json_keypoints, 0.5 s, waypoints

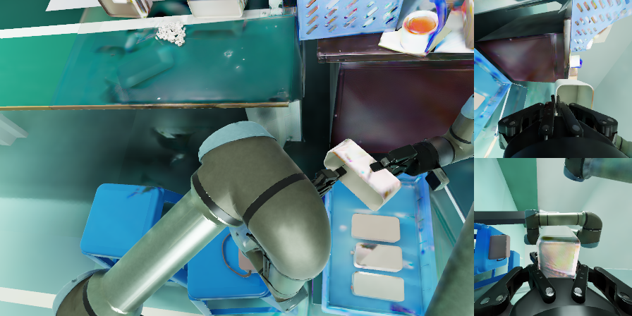R 467 -153 782, -41 88 22, 17 -17 97, 73. L 486 -91 755, 61 -75 -24, 16 -17 97, 4. Camera 157 -12 1584, 40 21 -89, 8 -98 -20
{"right": {"points": [516.7, -258.9, 755.3, 459.6, -145.1, 736.8, 475.1, -160.6, 827.2]}, "left": {"points": [412.5, -0.4, 783.0, 488.3, -92.8, 766.5, 484.3, -88.7, 743.1]}}

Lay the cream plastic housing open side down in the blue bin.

{"right": {"points": [516.5, -258.3, 754.4, 462.7, -147.9, 756.1, 471.7, -156.7, 807.1]}, "left": {"points": [411.3, 1.1, 783.7, 490.2, -94.7, 786.2, 479.8, -83.9, 724.5]}}
